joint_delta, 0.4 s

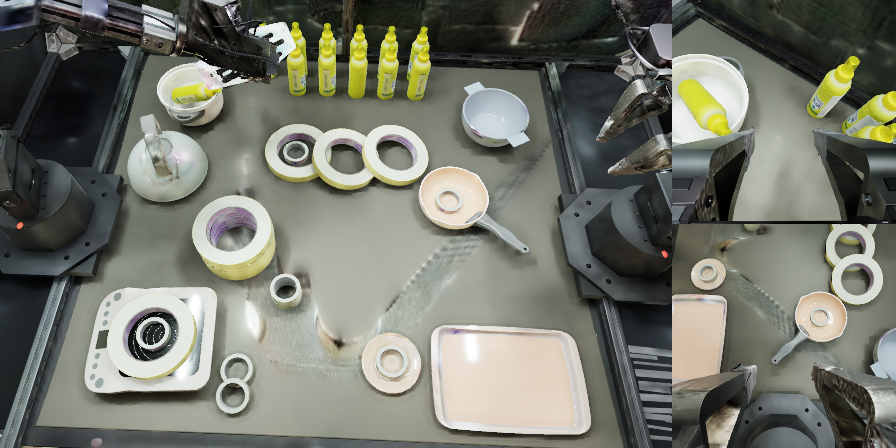R joints 2 -62 40 -2 82 1, -3 -323 267, -2 51 -86, 100 4 0, 42. L joints 16 10 21 52 74 -128, 259 177 131, 68 27 -68, 50 -85 16, 44. Camera -368 2 730, 48 0 -88, 4 -100 2

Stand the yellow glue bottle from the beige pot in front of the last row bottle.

R500500500500500500501 L789382542093430669501
